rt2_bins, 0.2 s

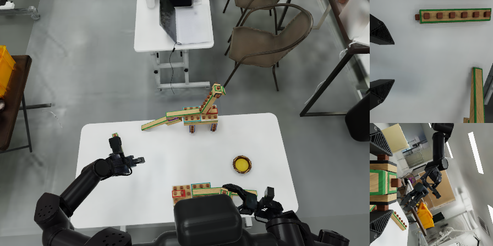R 245 -122 248, 34 94 11, 88 -27 -40, 85. L 459 272 136, 31 -20 -93, 20 -94 27, 58. Camera 7 38 1464, 45 -2 -89, -7 -100 -1

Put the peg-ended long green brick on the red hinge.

0 128 128 128 128 128 128 146 139 147 118 143 120 134 110
